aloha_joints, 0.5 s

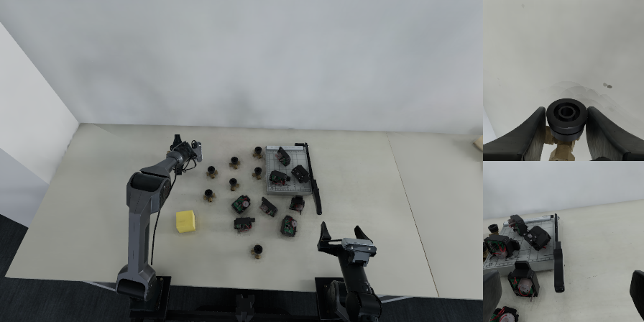R joints -4 1 1 14 19 -6, 179 -293 150, 96 0 -28, -4 -99 -13, 99. L joints -11 132 -90 49 38 33, 523 307 5, 45 41 -80, -85 -8 -52, 30. Camera -94 -2 937, 54 2 -84, 4 -100 0
[-0.198, 2.306, -1.575, 0.847, 0.665, 0.577, 0.30, -0.075, 0.022, 0.016, 0.242, 0.337, -0.110, 1.00]

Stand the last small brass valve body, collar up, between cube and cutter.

[-0.133, 2.361, -1.633, 1.004, 0.245, 0.239, 0.17, -0.075, 0.022, 0.016, 0.242, 0.337, -0.110, 1.00]
